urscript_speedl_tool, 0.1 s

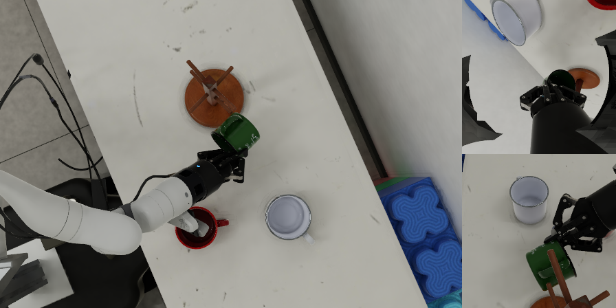R 21 1334 60, 63 64 44, -78 52 36, 9. Camera 1493, 0 100 4, 100 0 0

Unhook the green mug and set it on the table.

speedl(in_tool([0.035, 0.114, -0.103, -0.26, 0.20, -0.26]), a=5)
rq_move(255)
